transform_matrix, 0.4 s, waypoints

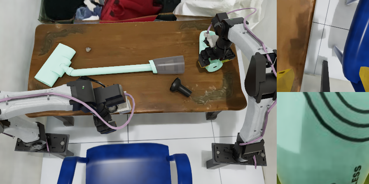R 385 -304 60, -5 2 -100, 34 -94 -3, 84. L 91 123 140, 6 -16 -98, -94 -35 0, 85. Camera -167 -9 1015, 38 3 -92, 6 -100 0
right matrix: 0.939 0.340 -0.051 0.385 0.341 -0.940 0.017 -0.304 -0.042 -0.033 -0.999 0.060; gripper: 0.084
left matrix: 0.347 -0.936 0.063 0.091 -0.921 -0.353 -0.164 0.123 0.176 -0.001 -0.984 0.140; gripper: 0.085

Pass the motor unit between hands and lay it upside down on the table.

right matrix: 0.940 0.339 -0.033 0.391 0.340 -0.940 0.023 -0.302 -0.023 -0.033 -0.999 0.039; gripper: 0.043
left matrix: 0.347 -0.936 0.064 0.091 -0.920 -0.353 -0.170 0.123 0.182 0.001 -0.983 0.140
